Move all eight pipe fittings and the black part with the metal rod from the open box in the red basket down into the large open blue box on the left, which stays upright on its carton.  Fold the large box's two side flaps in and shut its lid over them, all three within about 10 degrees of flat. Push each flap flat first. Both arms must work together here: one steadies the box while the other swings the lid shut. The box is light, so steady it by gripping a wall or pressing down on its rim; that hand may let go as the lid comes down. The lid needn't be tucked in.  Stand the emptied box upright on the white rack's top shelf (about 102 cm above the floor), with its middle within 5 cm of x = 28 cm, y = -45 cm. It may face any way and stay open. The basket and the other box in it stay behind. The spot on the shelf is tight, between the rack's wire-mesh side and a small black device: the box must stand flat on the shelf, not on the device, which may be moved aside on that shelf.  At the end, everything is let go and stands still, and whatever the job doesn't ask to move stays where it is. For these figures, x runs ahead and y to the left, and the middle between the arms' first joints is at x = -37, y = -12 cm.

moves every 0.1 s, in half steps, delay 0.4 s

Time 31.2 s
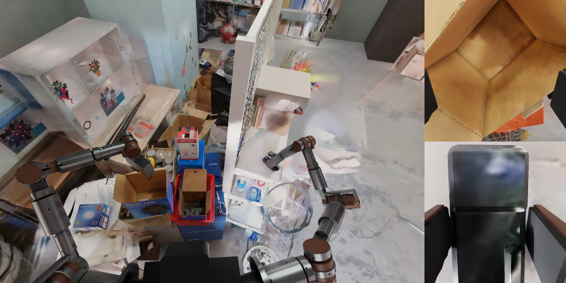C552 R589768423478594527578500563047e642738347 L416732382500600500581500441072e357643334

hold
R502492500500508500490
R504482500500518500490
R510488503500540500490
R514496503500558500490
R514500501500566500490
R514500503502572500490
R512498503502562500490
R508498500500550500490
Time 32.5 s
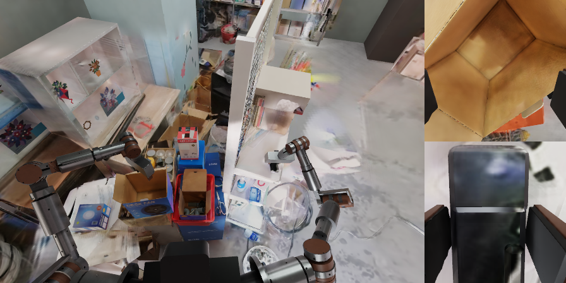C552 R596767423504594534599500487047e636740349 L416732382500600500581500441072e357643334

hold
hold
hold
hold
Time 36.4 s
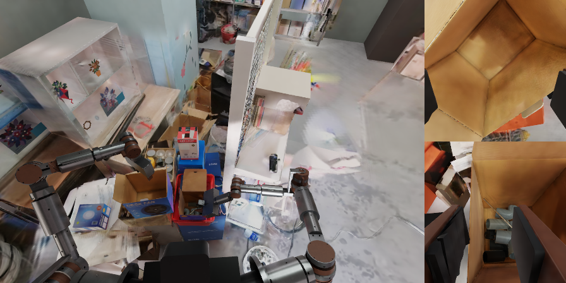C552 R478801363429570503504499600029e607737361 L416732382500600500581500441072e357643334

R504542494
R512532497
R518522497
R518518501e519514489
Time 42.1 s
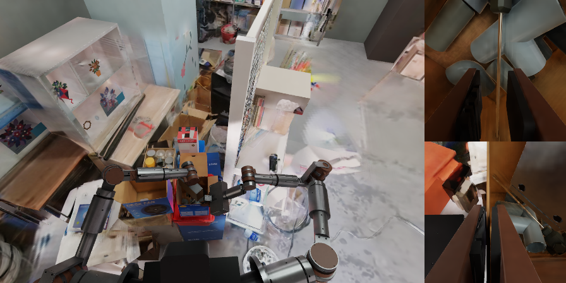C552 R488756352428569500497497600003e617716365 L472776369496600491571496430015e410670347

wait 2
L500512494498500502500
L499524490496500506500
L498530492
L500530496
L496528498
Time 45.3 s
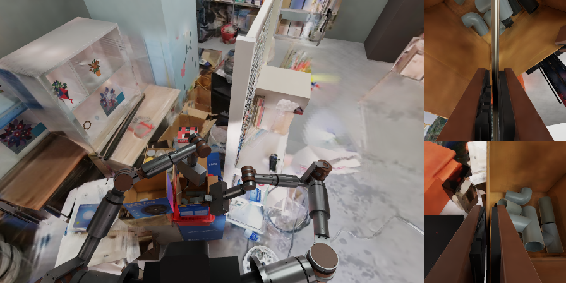C552 R488756352428569500497496600003e617716365 L473729367485596478575496434005e418663339

L381492516506494496496
L381496516504494496496
L381498516504494496496
L385498514504494496496
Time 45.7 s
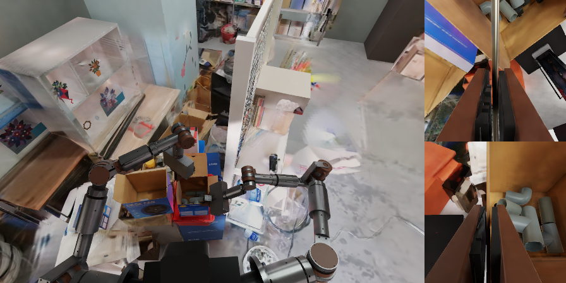C552 R488756352428569500497496600003e617716365 L455718369489598481578496438005e399652339

L391498514504494496496
L419500512504494498496
L446498507
L474498503
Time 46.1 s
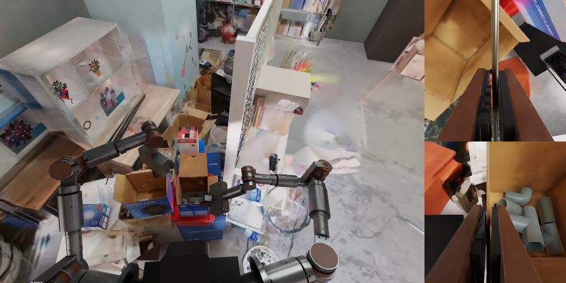C552 R488756352428569500497496600003e617716365 L429717372493599484580497441005e373647340

L494500502
hold
hold
L498526500
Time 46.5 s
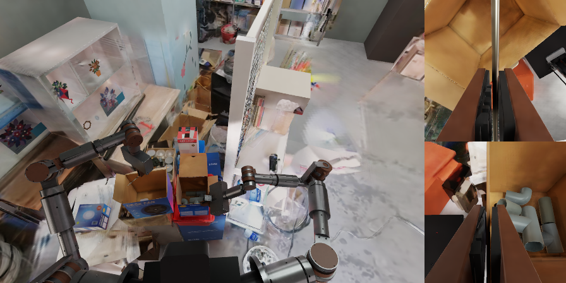C552 R488756352428569500497496600003e617716365 L417718374494599486582497443004e360647338

L498552500
L498584498
L496608500
L496618498
L498622498
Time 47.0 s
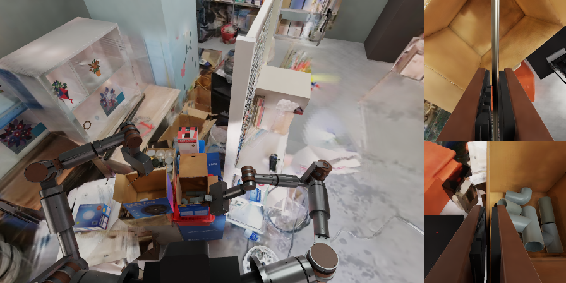C552 R488756352428569500497496600003e617716365 L417723374494599487582497443004e358650339

L498624496
L496622496
L496622496
L496624496
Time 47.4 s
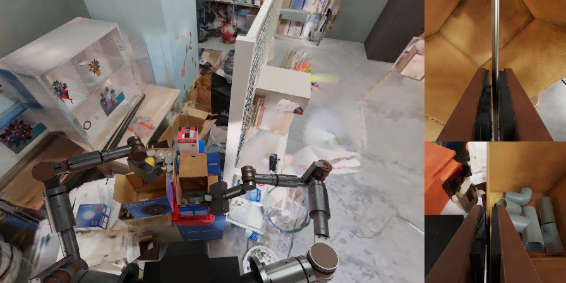C552 R488756352428569500497496600003e617716365 L417747375495599487582497443004e357659345

L498618496
L498612496
L498586496
L496560496
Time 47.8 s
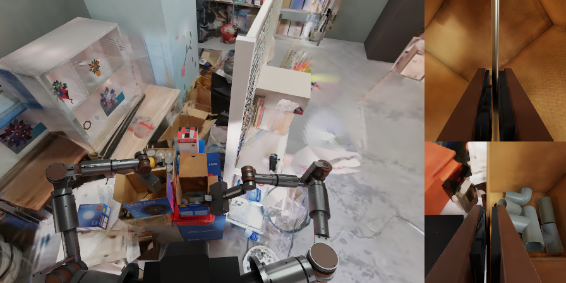C552 R488756352428569500497496600003e617716365 L416774375495599487582497443004e358671350

L498546498
L498538500
L500520500500500500516
L500506498500500498516
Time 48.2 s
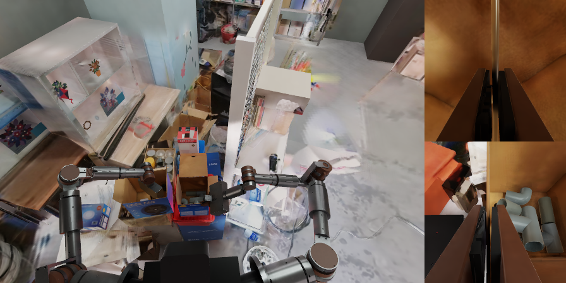C552 R488756352428569500497496600003e617716365 L416794374494599486582497443004e360682354

L500500500500500500505
Le506492500
hold
hold
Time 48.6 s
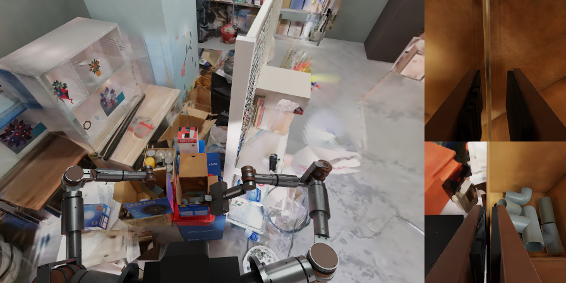C552 R488756352428569500497496600003e617716365 L416798374495599486582497443020e361684355

L500474500
L500446500
L502410502
L502386502
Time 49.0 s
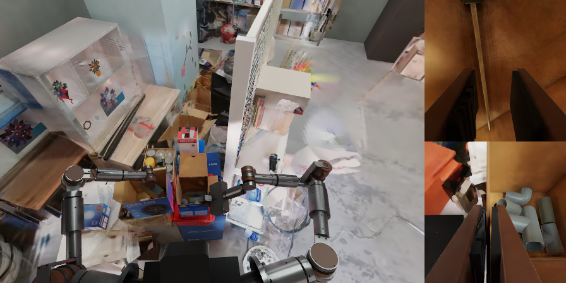C552 R488756352428569500497496600003e617716365 L416798375494599487582497443020e361682355

L504376504
L502374504
L502374504506500496540
L502372506512502495540
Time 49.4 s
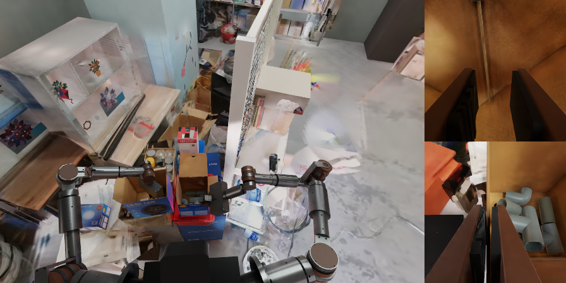C552 R488756352428569500497496600003e617716365 L416780374494599486582497443020e359674352

L499376518514500493531
L497384528516500491513
L496416530512500493500
L497444526508500496500
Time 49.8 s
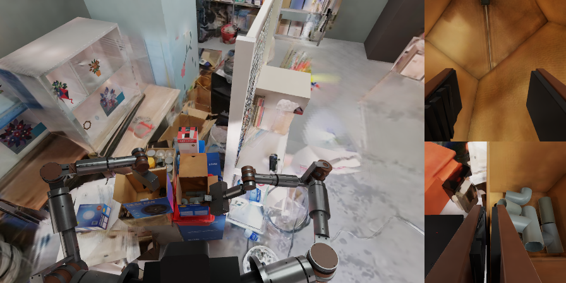C552 R488756352428569500497496600003e617716365 L416753375495599490582498443060e354661345

L497474514e503482488
L500494502
hold
hold
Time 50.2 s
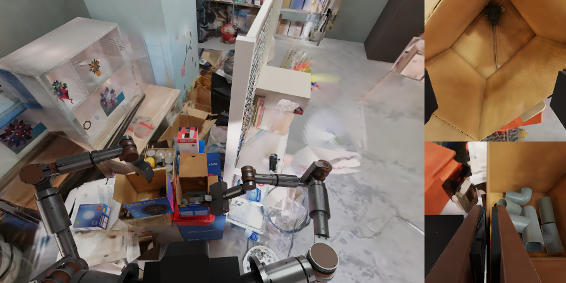C552 R488756352428569500497496600003e617716365 L414734380500600499582500442072e350653339

hold
L524500497500508500500
L546500492500516500500
L573500488498528502500
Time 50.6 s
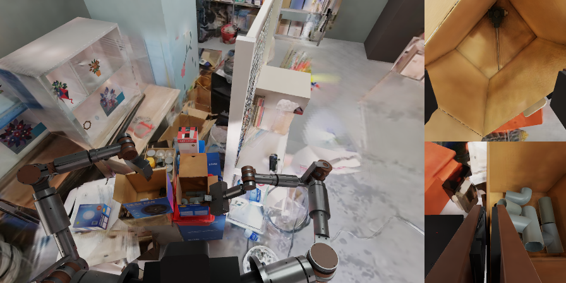C552 R488756352428569500497496600003e617716365 L415733381500600500581500442072e353652339

L595500485498536502500
L607502484500540502500
L611502484500542502500
L611502482498542502500
L611502480498540502500
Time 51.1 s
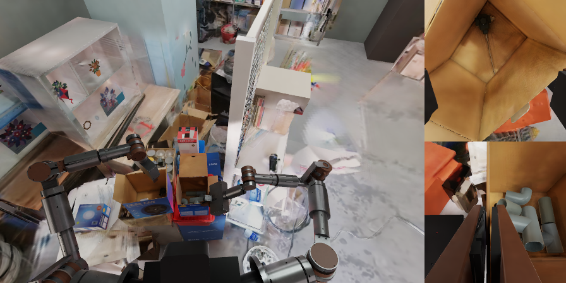C552 R488756352428569500497496600003e617716365 L429733379500600499569500428072e363652341

L611502482500540502500
L611502482500542502500
L605502481500538502500
L601504481500536502500
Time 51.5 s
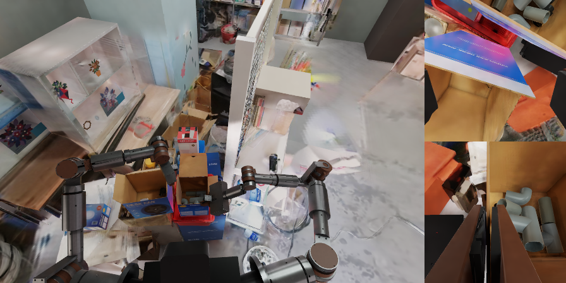C552 R488756352428569500497496600003e617716365 L453733375498600499543500409072e384654344

L569514488500530502500
L540524492500522502500
L516516497500510500500
L502504500
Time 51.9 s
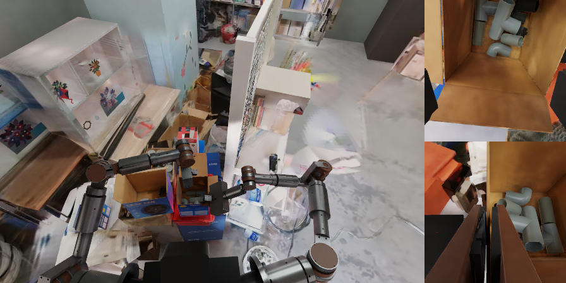C552 R488756352428569500497496600003e617716365 L477733371496600500510500401072e406659342

hold
hold
hold
L506512496497498484482
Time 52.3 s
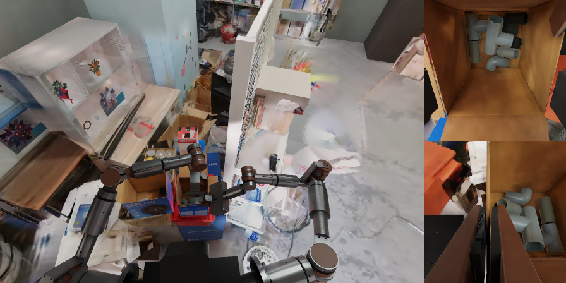C552 R488756352428569500497496600003e617716365 L480736370496600500503500400072e412661341

L512522493494496466482
L515534489489494445494
L521546485488494431500
L507574488491496451500
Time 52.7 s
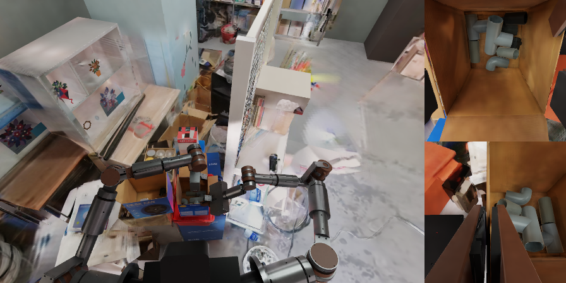C552 R488756352428569500497496600003e617716365 L482738370505600499504499400058e402664345

L496602494495498478500
L496590498496500492500
L492568500
L496546500
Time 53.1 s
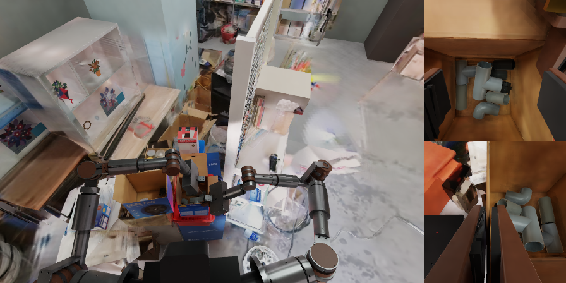C552 R488756352428569500497496600003e617716365 L485747369542590494505491401055e384671352

L498530498
L498522504
L497518512
L499516512502500500500
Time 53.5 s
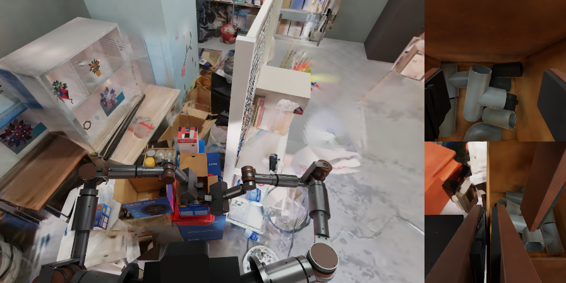C552 R488756352428569500497496600003e617716365 L485763367545589492505489401055e379681356

L499518510504500500500
L498522508508500500500
L498528506512500501500
L496536506514500501500
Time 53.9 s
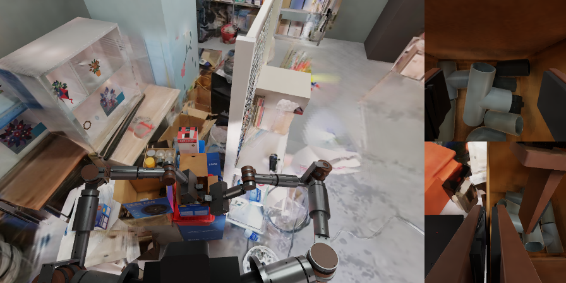C552 R488756352428569500497497600003e617716365 L485767370545589493505490401055e379683356

L494542506514500503500
L494526502508500502500
L498506500
hold
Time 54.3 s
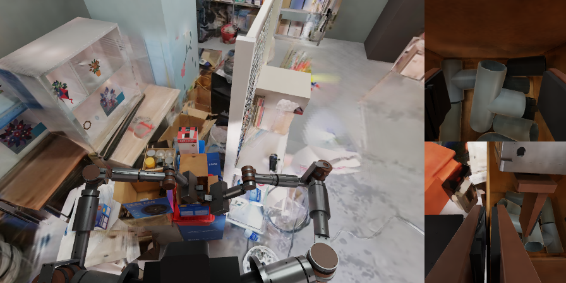C552 R488756353428569500497496600003e617716365 L485773371545589500505498400055e380683356

hold
L510512501
L522522501
L520528499
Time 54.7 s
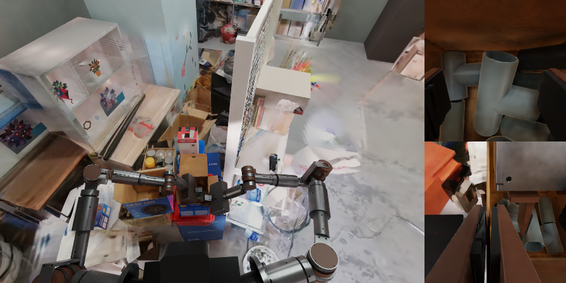C552 R488756353428569500497496600003e617716365 L483777371544590503505501400055e381683356

L514532499
L510530501
L510528501
L506516500500500500460
L500504498500500500460
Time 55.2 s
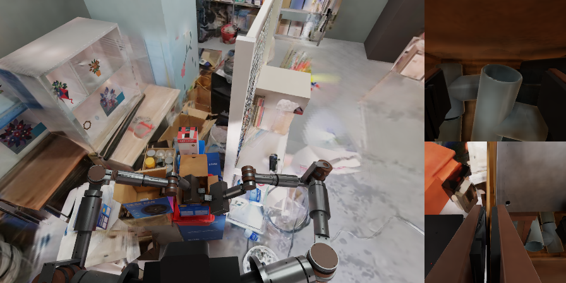C552 R488756353428569500497497600003e617716365 L488782372545589504505501400055e384686357

L500500500500500500464
L500500500500500500464
L500500498500500500464
hold
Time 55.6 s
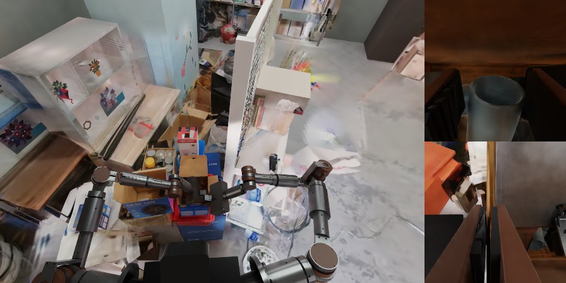C552 R488756353428569500497496600003e617716365 L489785372545589503505501400036e387688357

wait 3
L500476500
L500452500500500496490
L502424500501502490490
L500406502501500488490
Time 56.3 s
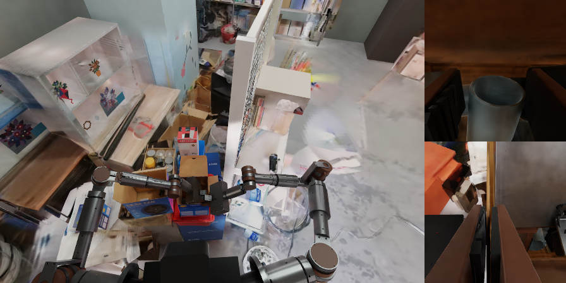C552 R488756352428569500497496600003e617716365 L489785371544590503505501400036e385687357

L504386502500500492490
L504374500
L504370500500502500490
L504372500502504502490
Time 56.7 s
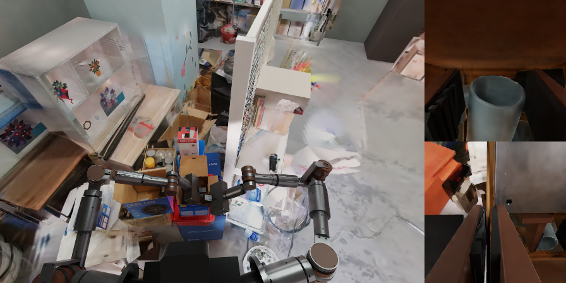C552 R488756352428569500497496600003e617716365 L489768371549587503505501400036e381680355

L500370502503512510490
L494368502503520516490
L462394502503524518490
L426416502503526520490
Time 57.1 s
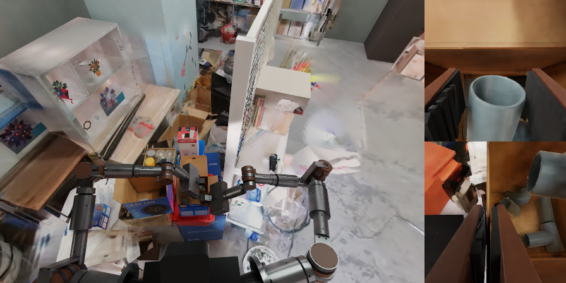C552 R488756352428569500497496600003e617716365 L488744372549587503504501400036e380670352

L400454505503522518490
L382490506503520516490
L374498505501520518490
L374498505501520518490
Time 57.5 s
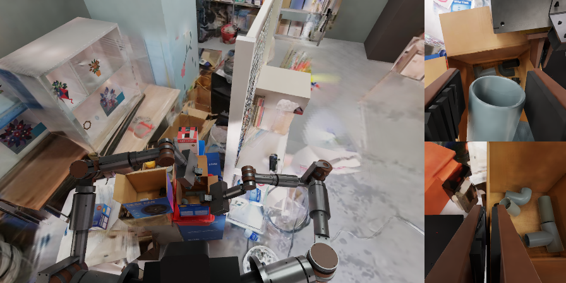C552 R488756352428569500497496600003e617716365 L479722372534594497484502401036e380661349

L376498506503520516490
L374500505503520516490
L374500505503520518490
L374498503503520518490
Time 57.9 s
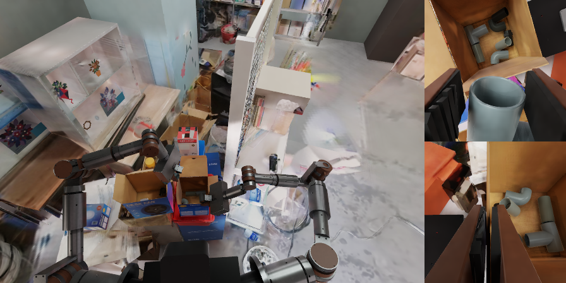C552 R488756352428569500497496600003e617716365 L452720372520598493468500405036e368659347

L378498504501520516490
L382500506501520516490
L412500503501514512490
L440500501502508508490e467496484
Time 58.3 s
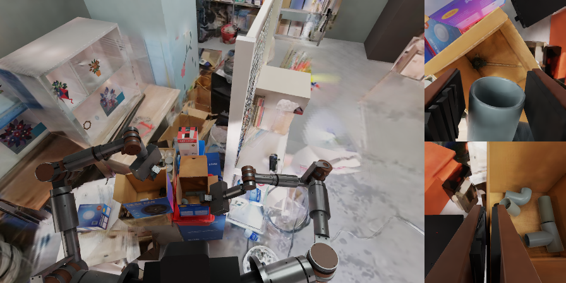C552 R488756352428569500497496600003e617716365 L424720373505600494452497412036e354660344

L470500502502504504490e485494489
L492498502
hold
hold
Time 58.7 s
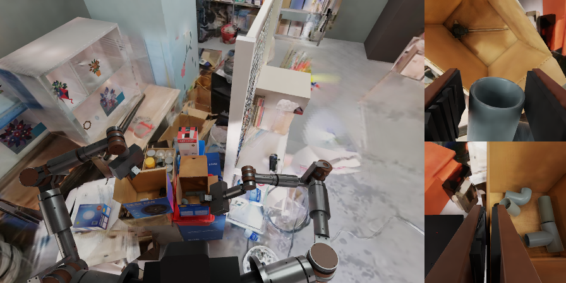C552 R488756352428569500497496600003e617716365 L404720374495600495443493418036e344661341

L500528500
L500554502
L498588502
L498614504
L498624500
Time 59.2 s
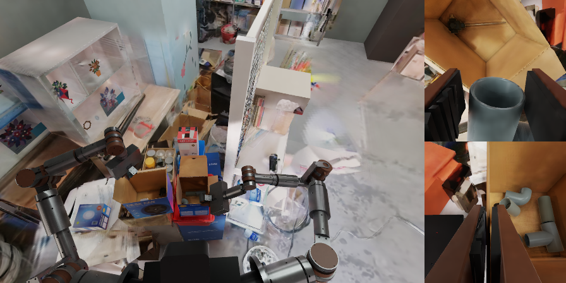C552 R488756352428569500497496600003e617716365 L403722374494600496442493419036e342663341

L498624498
L496626498
L496628498
L498628496
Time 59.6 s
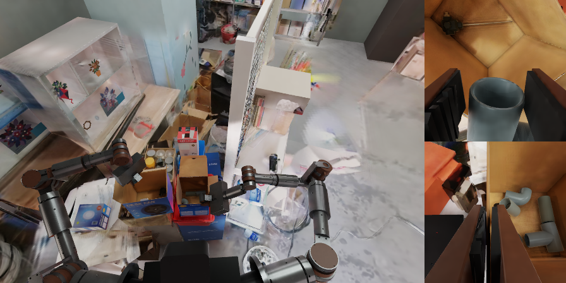C552 R488756352428569500497496600003e617716365 L403744375494600496443494418036e339672344

L498626496
L496624494
L496618494
L498590496e513536511
